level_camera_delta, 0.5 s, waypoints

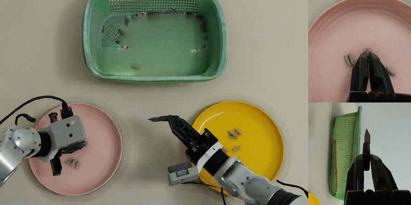R 36 827 221, -70 5 71, -1 -100 6, 11. L -154 904 192, 56 81 18, 30 0 -95, 4. Camera 927, 0 95 30, 100 0 0

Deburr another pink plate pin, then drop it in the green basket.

R500500500500500500489 L589429519568518511496
